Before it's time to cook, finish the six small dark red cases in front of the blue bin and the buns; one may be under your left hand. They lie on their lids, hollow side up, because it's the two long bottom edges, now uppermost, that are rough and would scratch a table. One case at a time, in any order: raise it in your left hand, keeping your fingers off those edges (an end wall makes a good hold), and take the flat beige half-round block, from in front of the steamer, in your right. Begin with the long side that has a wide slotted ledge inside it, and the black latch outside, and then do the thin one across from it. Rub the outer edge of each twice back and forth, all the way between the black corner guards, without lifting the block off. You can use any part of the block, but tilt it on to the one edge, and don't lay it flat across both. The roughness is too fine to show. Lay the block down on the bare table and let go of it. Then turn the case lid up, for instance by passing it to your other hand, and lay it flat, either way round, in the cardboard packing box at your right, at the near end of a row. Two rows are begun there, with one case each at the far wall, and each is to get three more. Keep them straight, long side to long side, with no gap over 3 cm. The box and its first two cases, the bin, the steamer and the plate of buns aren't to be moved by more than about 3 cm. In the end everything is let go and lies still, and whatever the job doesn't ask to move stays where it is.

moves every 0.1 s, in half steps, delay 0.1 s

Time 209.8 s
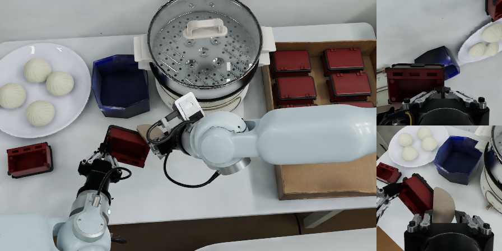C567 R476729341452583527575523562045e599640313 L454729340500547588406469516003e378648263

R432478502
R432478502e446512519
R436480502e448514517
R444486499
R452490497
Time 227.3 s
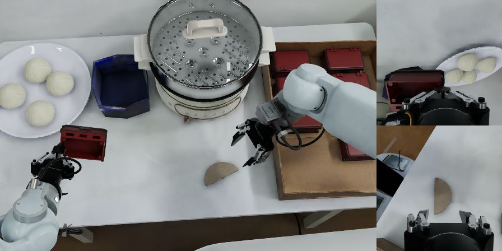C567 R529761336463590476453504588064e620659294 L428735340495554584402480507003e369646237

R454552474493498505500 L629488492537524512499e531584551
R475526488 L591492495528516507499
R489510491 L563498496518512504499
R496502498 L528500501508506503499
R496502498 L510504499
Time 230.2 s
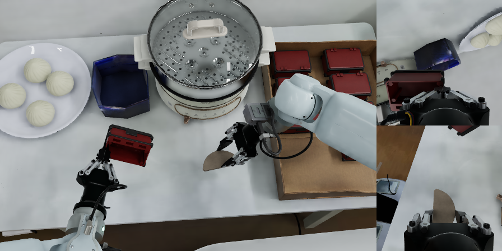C567 R516750335451586484486510599045e622659291 L453732338507530595406469516003e376661249

R452394494491564505490e533444489
R444400493491564505490
R451402503492568499490e495342554
R434414514490576497490e466390561
R414428514488584497490e439442573
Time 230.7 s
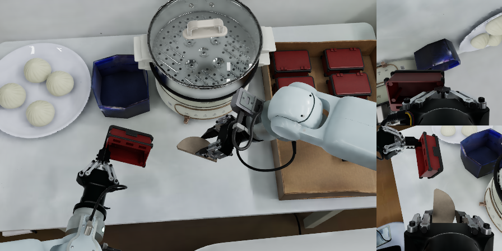C567 R501729338443582507537518591045e623647294 L453732338507530595406469516003e376661249

R391458508486580497490e403482589
R375482502484576497490e370510600
R395510486486550495490e382516583
R416526474490520497490e408518558
R456520482
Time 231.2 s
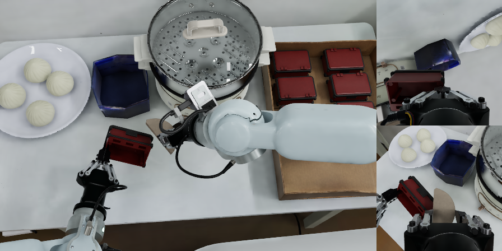C567 R480726342451584525574524563045e608644308 L453732338507530595406469516003e376661249

R488510495
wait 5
R500504500
R500508498
R498510498
R496510498
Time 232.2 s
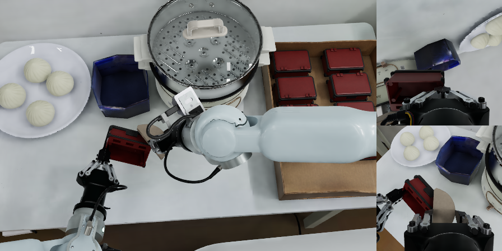C567 R479728341451584525574524563045e603645310 L453732338507530595406469516003e376661249

R496510498e491488507
R496510498e491486507
R500500500
R500500500 L502498502
L502498502
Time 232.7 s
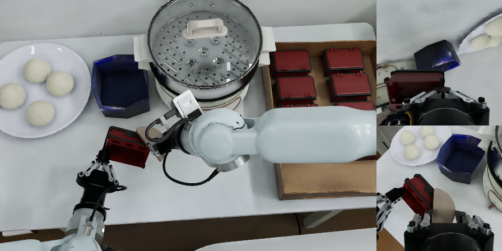C567 R478730341451584524574524563045e602644311 L452733338506530595406469516003e376661249

hold
R516506498
R533512495
R518508498
R494500499
R464490503
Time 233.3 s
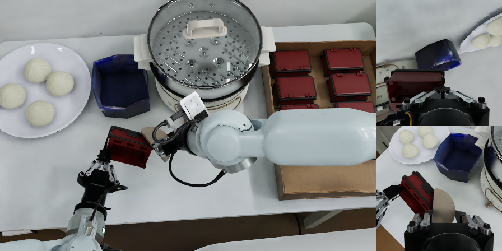C567 R480731341452584525574524563045e602644311 L453733338507530595406469516003e376661249

R443482505
R431474508
R429472505 L504498500
R431474504 L504498500
R433474504
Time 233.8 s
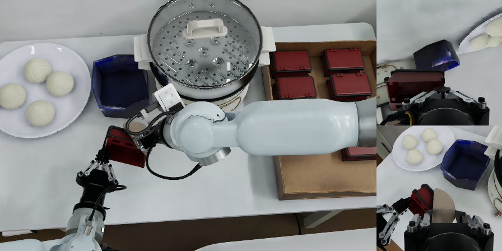C567 R467727343452584525575524562045e592643316 L452733338506530595406469516003e376661249

R440478502
R446480501
R458484500
R464486497e469484509
R489496493e492486503
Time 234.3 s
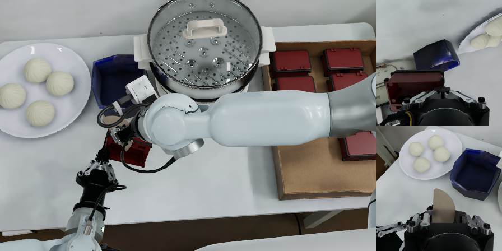C567 R458723345452584525574524563045e584642318 L452732338506530595406469516003e376661249

R509504491
R533514487
R550522485
R564530484 L492502501
R570532484 L492502501
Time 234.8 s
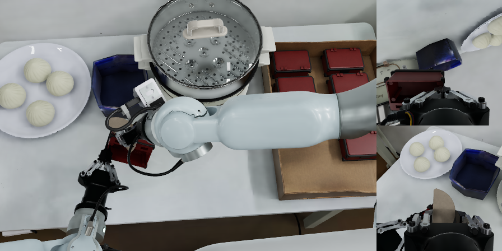C567 R462724344450583525573524564045e588641317 L454732338508530595406470517003e376662249

R572532485 L494500501
R570530484 L496500502
R564528486
R555526487
R543520488
